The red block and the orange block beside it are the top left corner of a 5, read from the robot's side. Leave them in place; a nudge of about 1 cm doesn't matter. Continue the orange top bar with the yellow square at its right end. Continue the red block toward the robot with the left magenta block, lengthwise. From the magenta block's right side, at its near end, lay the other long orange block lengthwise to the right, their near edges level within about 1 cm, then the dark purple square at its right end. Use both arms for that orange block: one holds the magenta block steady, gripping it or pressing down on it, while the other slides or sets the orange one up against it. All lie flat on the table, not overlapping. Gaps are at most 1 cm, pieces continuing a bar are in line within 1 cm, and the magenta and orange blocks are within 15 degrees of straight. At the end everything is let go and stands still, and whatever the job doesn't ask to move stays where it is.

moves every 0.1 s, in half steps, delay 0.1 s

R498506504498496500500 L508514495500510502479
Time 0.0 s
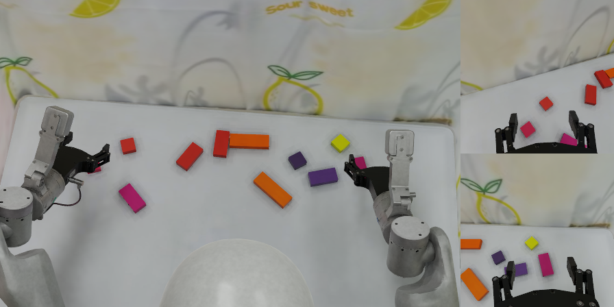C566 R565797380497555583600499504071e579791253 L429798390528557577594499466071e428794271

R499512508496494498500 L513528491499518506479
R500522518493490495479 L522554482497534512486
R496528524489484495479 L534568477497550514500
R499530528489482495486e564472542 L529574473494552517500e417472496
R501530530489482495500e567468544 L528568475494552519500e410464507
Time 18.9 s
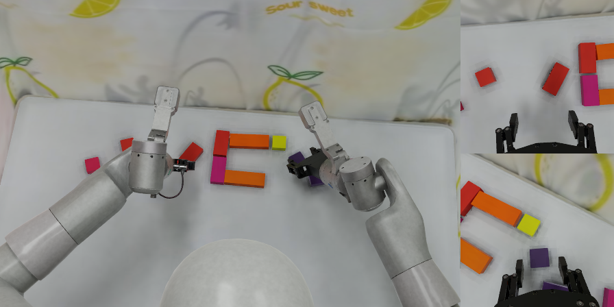C566 R536834397470578555588500548048e587782287 L466824391505591542599500489069e403766311

L502492504
L502492504
L502494504
L502496502
hold
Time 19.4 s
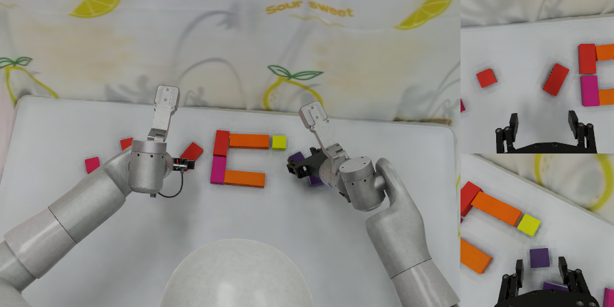C566 R537834397470578555588500548048e587782287 L466823391505591542599500489069e402765312

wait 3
R496514504
R493528511
R489534515
R488532517
R489524513
R493514509
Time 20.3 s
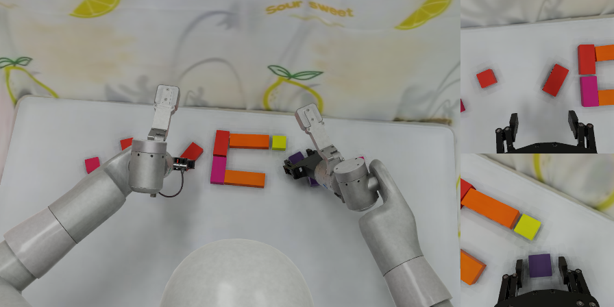C566 R535842400470578555588500547048e584783289 L466823391505591542599500489069e402765312

R496502504502498500460
R498496502502498500460
R500496502502500500463
R498496502502500500471
R498496502500500500471
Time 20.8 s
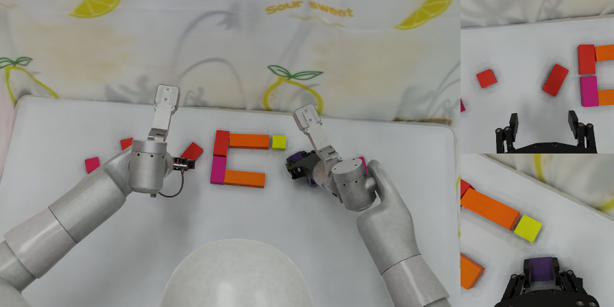C566 R535843400470578556588500548029e584783289 L466823391505591542599500489069e402765312

R498498500500500500471
hold
R500486500
R500476500
R498466496500478500490
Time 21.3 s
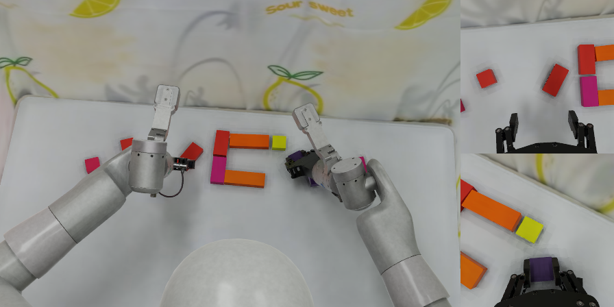C566 R534840400470578555588500548029e586781291 L466823391505591542599500489069e402765312

R493460491500456500490
R501462490502450496490
R496470484502450496490
R486482477502448498490
R484490476502448498490
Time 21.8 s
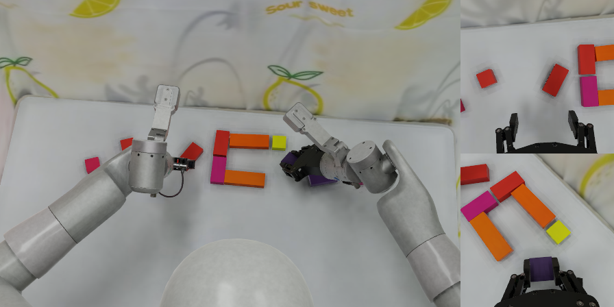C566 R528833394447577536557501582029e594771298 L466823391505591542599500489069e402765312

R482502476502448498490
R478506478502448498490
R478512484500454498490
R479514490500458498490
R484514498500474498490
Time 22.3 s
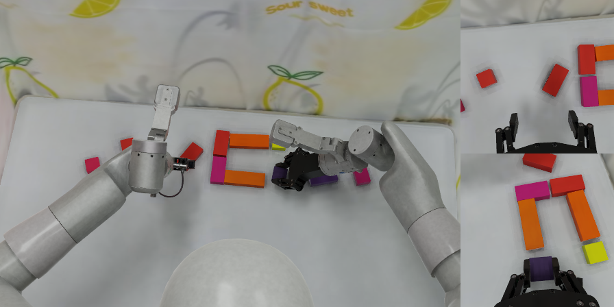C566 R522836387437577509514500599029e592765306 L466823391505591542599500489069e402765312

R486512503500488500490
R494508501
hold
hold
hold
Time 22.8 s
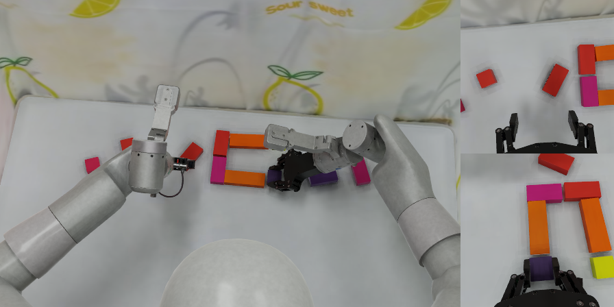C566 R520838387437577506509500600029e588764310 L466823391505591542599500489069e402765312

R500508502
R500518502
R498520500
R500520500
R500516498
R500512498
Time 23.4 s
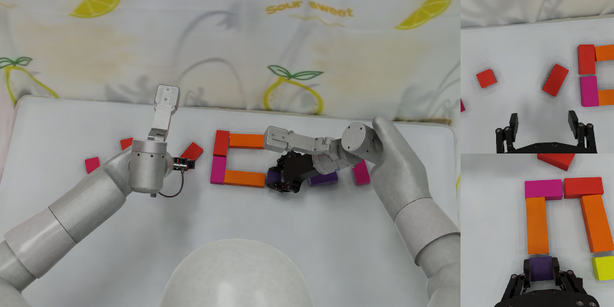C566 R520841388437577506509500600029e586765311 L466823391505591542599500489069e402765312

R500510498
R500510498
R500508498500502498515
R500506498500502498515
R500504498500500500513
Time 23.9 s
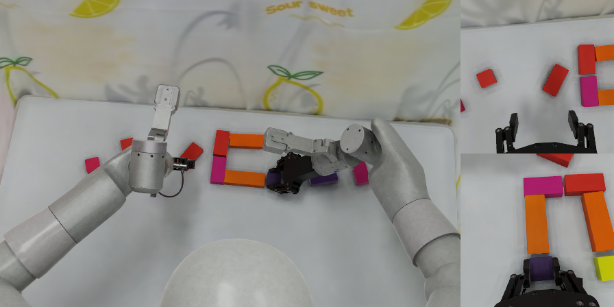C566 R520842388437578506510500600039e586765311 L466823391505591542599500489069e402765312

R502504498
R502504498
hold
hold
R500490500
R500480500
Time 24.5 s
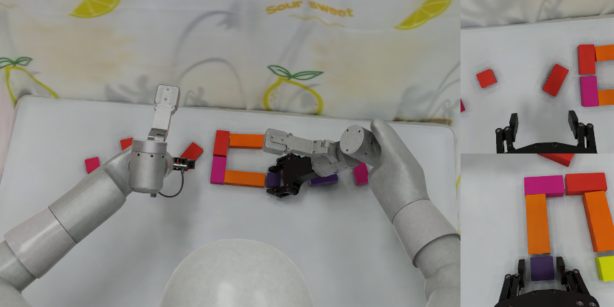C566 R520843387438578506510500600043e587765310 L466823391505591542599500489069e402765312

R504450502500500500527
R508424503502500500527
R525418506502500502518
R540428502
R539452504
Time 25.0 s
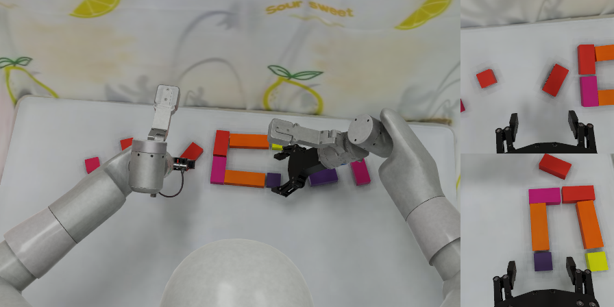C566 R524828386437578505510501600069e593761309 L466823391505591542599500489069e402765312

R526470503e524474500
R510484501e514480503
R507492505
R498496504
R498496502
